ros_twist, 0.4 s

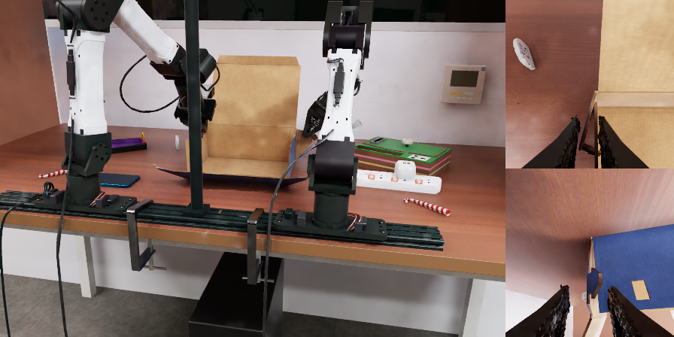R 437 -169 91, 3 56 -83, -98 16 7, 31. L 401 128 96, 64 2 -77, 0 -100 -2, 15. Camera -749 -257 367, 93 19 -31, 20 -98 1

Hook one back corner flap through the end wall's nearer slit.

right_twist: {linear: {x: 0.000, y: 0.000, z: -0.001}, angular: {x: 0.00, y: 0.00, z: 0.00}}
right_gripper: {position: 0.030}
left_twist: {linear: {x: 0.000, y: 0.000, z: 0.000}, angular: {x: 0.00, y: 0.00, z: 0.00}}
left_gripper: {position: 0.012}
